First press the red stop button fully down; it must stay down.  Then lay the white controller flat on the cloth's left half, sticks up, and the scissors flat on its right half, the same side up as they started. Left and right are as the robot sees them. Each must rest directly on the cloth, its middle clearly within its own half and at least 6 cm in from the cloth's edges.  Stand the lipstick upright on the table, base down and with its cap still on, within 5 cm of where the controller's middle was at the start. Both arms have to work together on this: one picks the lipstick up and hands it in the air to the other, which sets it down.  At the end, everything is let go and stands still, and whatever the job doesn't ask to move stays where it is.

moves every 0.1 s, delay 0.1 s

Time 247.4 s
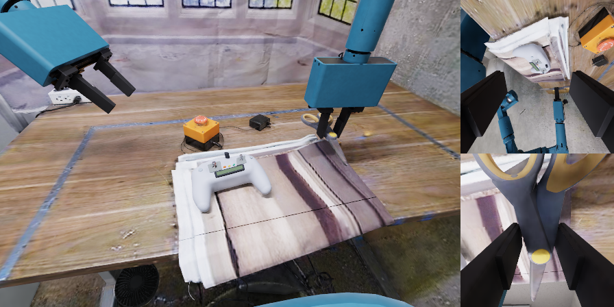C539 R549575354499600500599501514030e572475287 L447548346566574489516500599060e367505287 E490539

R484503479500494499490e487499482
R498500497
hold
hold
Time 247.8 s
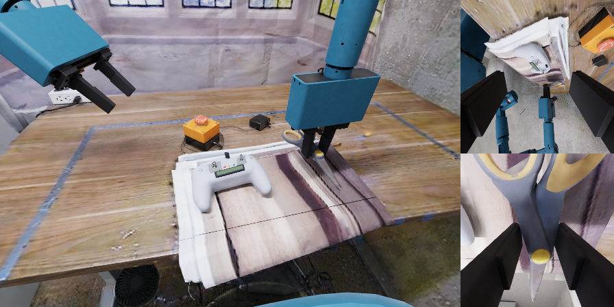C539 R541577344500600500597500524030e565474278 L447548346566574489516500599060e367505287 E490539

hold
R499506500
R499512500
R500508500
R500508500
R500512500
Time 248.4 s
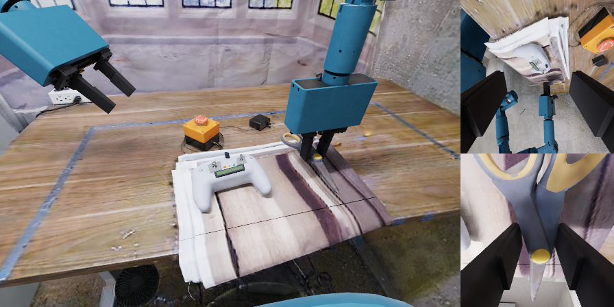C539 R541579344500600500597500524030e564475278 L447548346566574489516500599060e367505287 E490539

R500508499e508499506
R500508499500499499490e509499507
R499512500
R499508500
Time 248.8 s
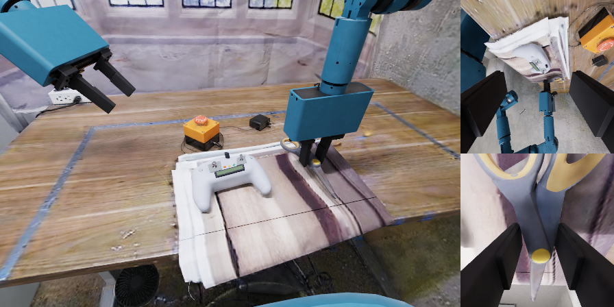C539 R541584345501600501597499525030e566475281 L447548346566574489516500599060e367505287 E490539

R500508500
R500512500
R500508499
R500505499
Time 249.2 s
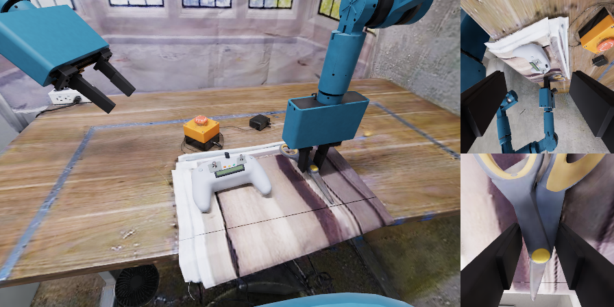C539 R541588345501600501597499525030e566475283 L447548346566574489516500599060e367505287 E490539

R500506500e507500506
R500504500500500500516e507499505
R500501500500500501516
R500500500500500500511
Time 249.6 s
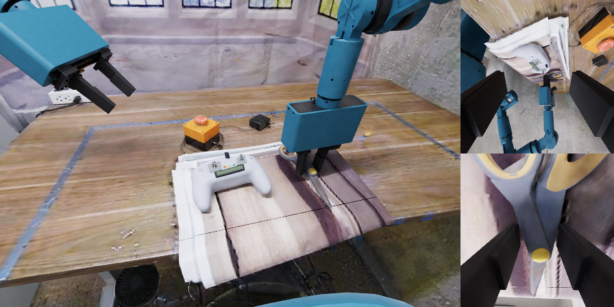C539 R541590345501600501597499525034e567475285 L447548346566574489516500599060e367505287 E490539

hold
hold
hold
R500494499
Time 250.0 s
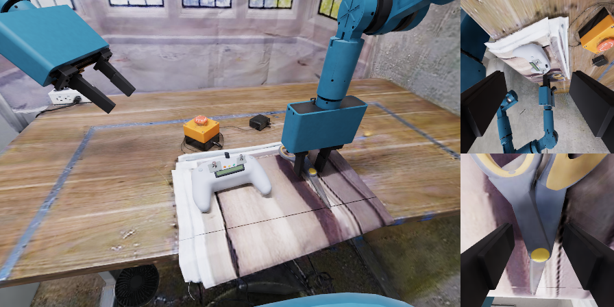C539 R541590344501600500597499525045e567475284 L447548346566574489516500599060e367505287 E490539

R500488500
R500492501
R500493500500500500505
R500488500500500500505
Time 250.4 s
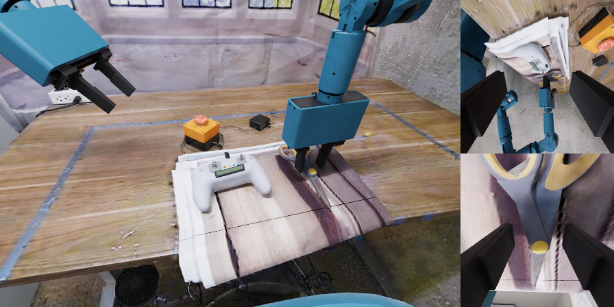C539 R541587344501600500597499525047e567475283 L447548346566574489516500599060e367505287 E490539

R499486501500500500505
R499486500
R500492500e507498499
R500492501e508498499
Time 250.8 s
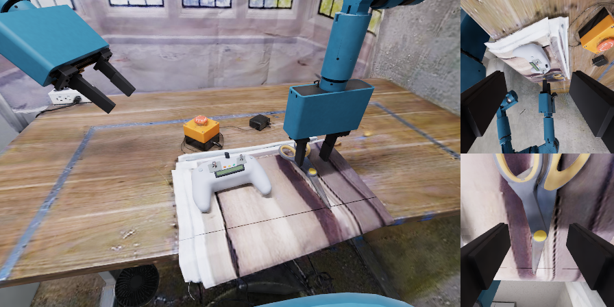C539 R541581344501600500597499525053e568474281 L447548346566574489516500599060e367505287 E490539

R500488500
R500493500
hold
hold
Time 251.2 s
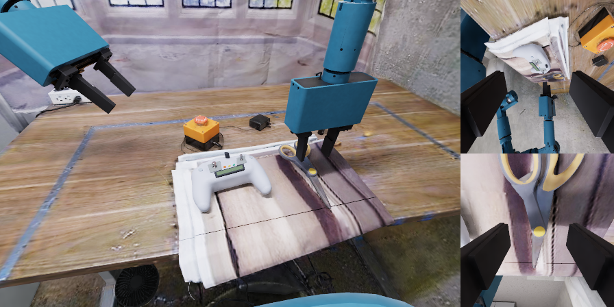C539 R541578344501600500597499525053e570474281 L447548346566574489516500599060e367505287 E490539

hold
R500499501501499501500e502500500
R500499504501498502500e505499502
R499498506500496504500e509499505
R499498510501493507500e515499507
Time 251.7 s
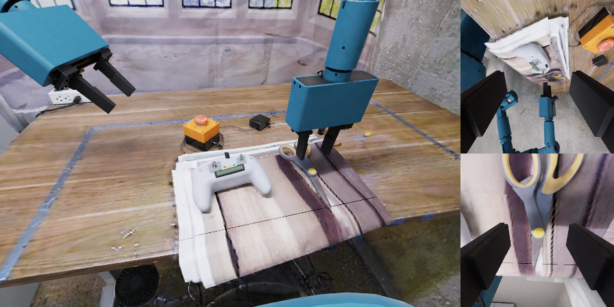C539 R541578345499600501596501527053e572473281 L447548346566574489516500599060e367505287 E490539

R500497513501491509500e520499509
R500495515502490510500e523500511
R501495519504489511500e527500512
R503494521504489512500e531501513
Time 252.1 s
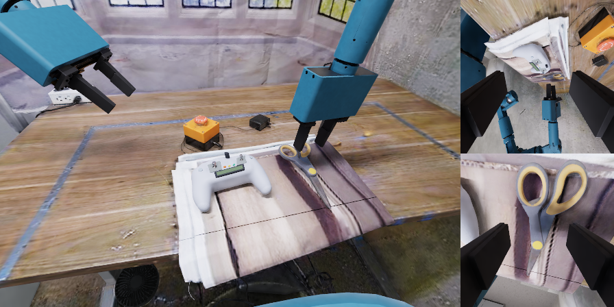C539 R540576351485599502590513542053e580473286 L447548346566574489516500599060e367505287 E490539

R505494523505488512500e533503514
R508494525507488513500e535504513
R511494527509489513500e537505512
R513494529510489512500e538507512
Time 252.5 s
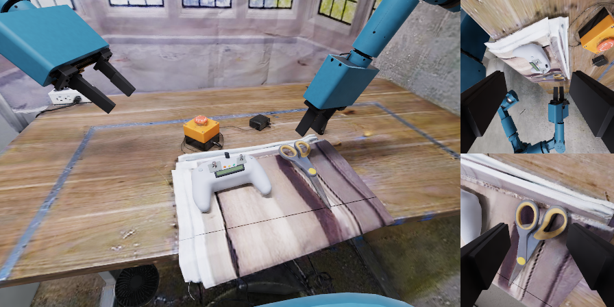C539 R542573362466594507576523561053e595475291 L447548346566574489516500599060e367505287 E490539

R516494529511490511500e538509512
R519495529512491511500e539510510
R522497529512492510500e538512509
R525498528512494508500e537513508
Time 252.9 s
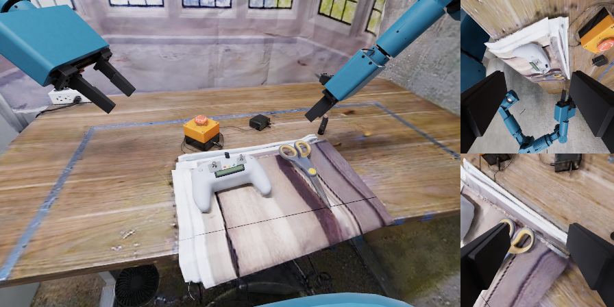C539 R549571375449585516561523576053e611478296 L447548346566574489516500599060e367505287 E490539

R526500526513495507500e535514506
R527501525513496506500e533514504
R527502522511497505500e530514504
R526503519510497504500e527514503
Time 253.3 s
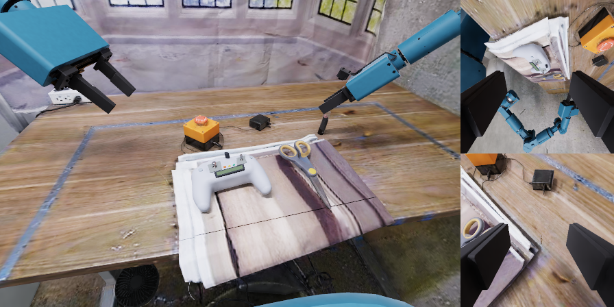C539 R559570385440576526553513584053e624483299 L447548346566574489516500599060e367505287 E490539

R524504517510498502500e524513502
R522504515508499501500e520511500
R518503511506499501500e516509500
R513503508505500501500e512507499
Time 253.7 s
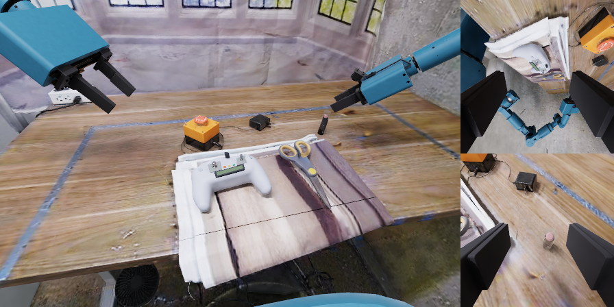C539 R570572393436569534549502587053e634489300 L447548346566574489516500599060e367505287 E490539

R507502504e507504499
R503501501e502501500
hold
hold
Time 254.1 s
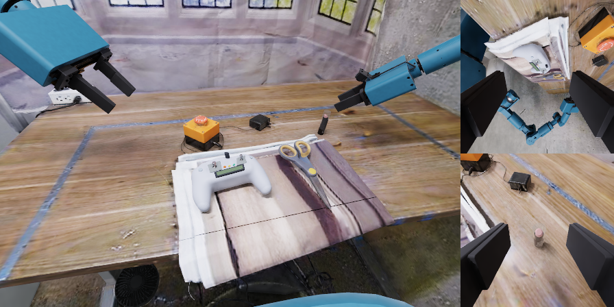C539 R573573395436567536549500587053e637491300 L447548346566574489516500599060e367505287 E490539

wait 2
R499506501501500500483
R498511501500500500483
R498507500500500500493
R498508501
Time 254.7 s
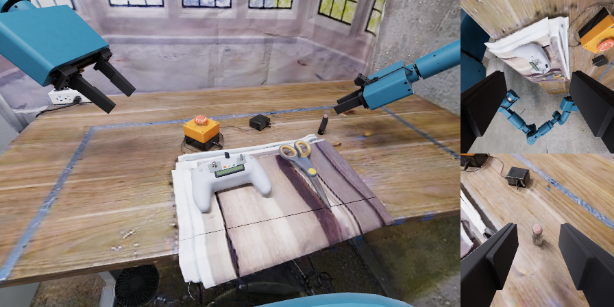C539 R573576395436568537549499587037e638492301 L447548346566574489516500599060e367505287 E490539

R498512501
R499508500
R499508501
R498512502
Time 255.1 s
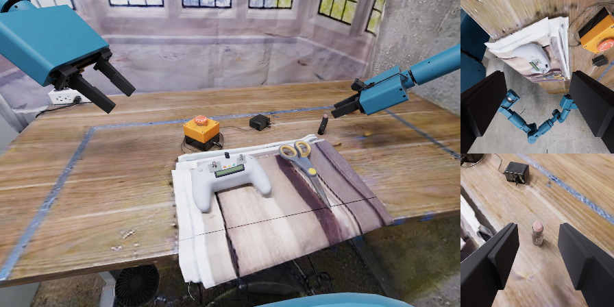C539 R572580396436568537549499587036e639493303 L447548346566574489516500599060e367505287 E490539

R499508500
R499508500
R498512501
R499508501
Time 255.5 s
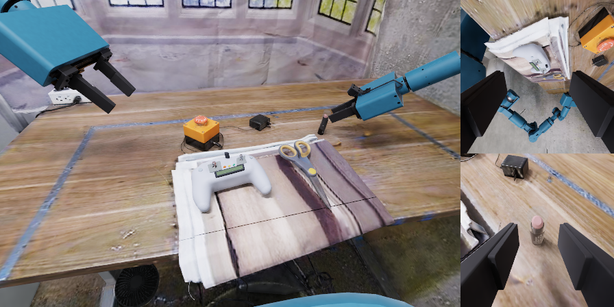C539 R572584396436568537549499587036e639495305 L447548346566574489516500599060e367505287 E490539

R498508501
R498512501
R499508500
R498506501
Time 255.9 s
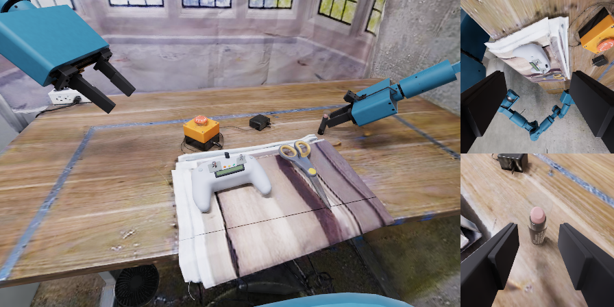C539 R571588397436568537549499587036e640497307 L447548346566574489516500599060e367505287 E490539

R496508502
R495510502
R495510503
R496510503
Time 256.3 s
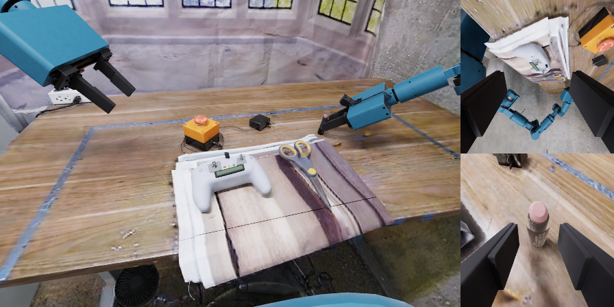C539 R569591397436568537549499587036e640499309 L447548346566574489516500599060e367505287 E490539

R496510502
R496508502
R495506502
R497504501500500500474
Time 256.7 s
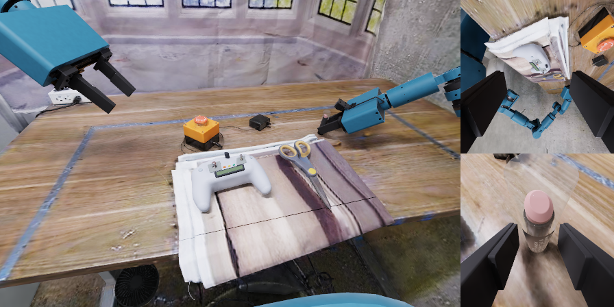C539 R567595399436567537549499587036e640501312 L447548346566574489516500599060e367505287 E490539

R500501500500500500474
R500500500500500500487
R500500500500500500493
R500500500500500500493
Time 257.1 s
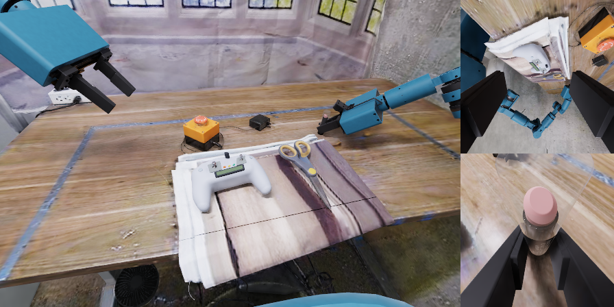C539 R567596399436568537549499587018e640502313 L447548346566574489516500599060e367505287 E490539

R500500500500500500493
R500494500
R500489500
R500487500
R500487500
R500487501
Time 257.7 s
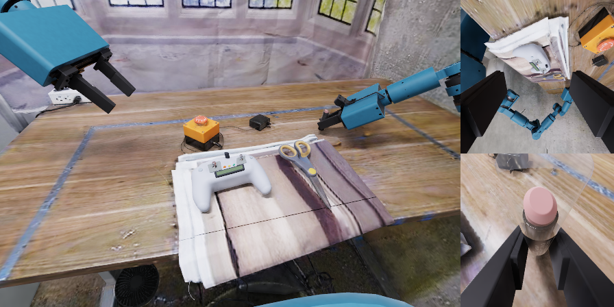C539 R566592398435567537549499587018e639500311 L447548346566574489516500599060e367505287 E490539

R500487501
R500487500
R500487500
R500492500
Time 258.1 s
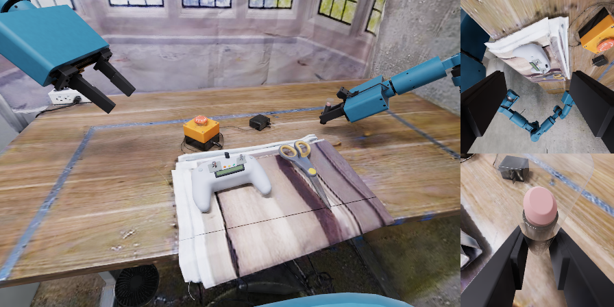C539 R566585399435567537549499587018e637497309 L447548346566574489516500599060e367505287 E490539

R500498500
hold
hold
R492496501e496499502
R467488500501497499490e483493505
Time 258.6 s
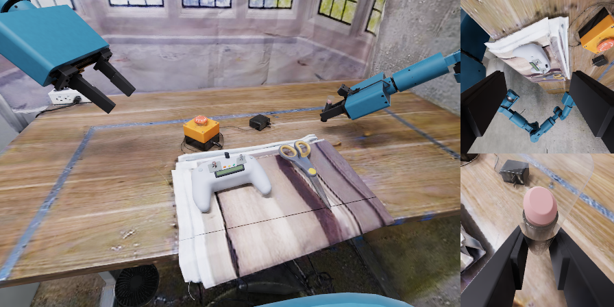C539 R566584399436567537549499587018e635495308 L447548346566574489516500599060e367505287 E490539

R435479496502494499490e465486508
R406473488503492498490e449481509
R385473475503491498490e439481508
R370477457502489499490e431483506
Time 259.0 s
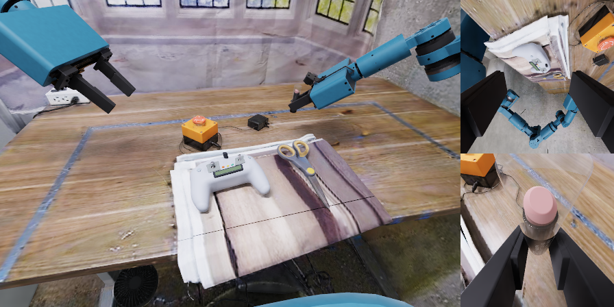C539 R541576397435567535544496590018e623490311 L447548346566574489516500599060e367505287 E490539

R366484439500487500490e426487502
R372492425499487500490e427491498
R388499417498488500490e434496495
R409504419497490501490e444499493
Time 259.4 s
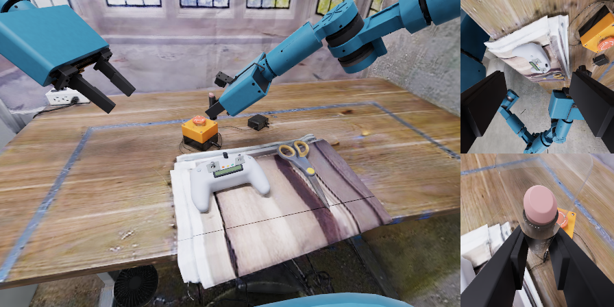C539 R479568368429567522526496596018e590484312 L447548346566574489516500599060e367505287 E490539

R434506433497492500490e457501493
R463505458498495500490e474501495
R487502485e491501498
R498501497
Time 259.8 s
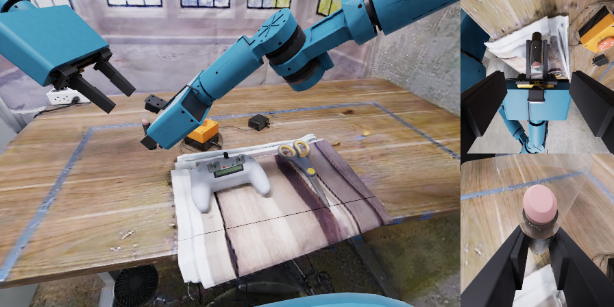C539 R455569344427567513516499599018e573484309 L447548346566574489516500599060e367505287 E490539

hold
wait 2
L506507499e500501500
L520523496e499503502
L529534491e499504503
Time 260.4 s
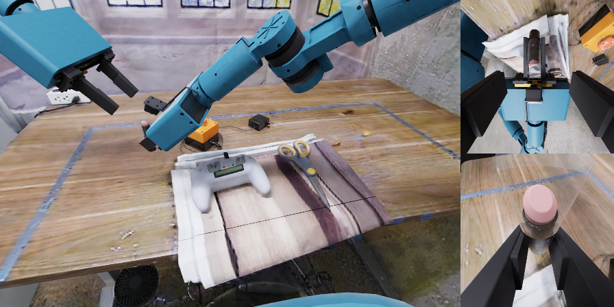C539 R454569344427567513516499599018e573484309 L450550346566574490516500599060e367505287 E490539

L523527489e500503502
L509511494e500501501
L501502499
hold
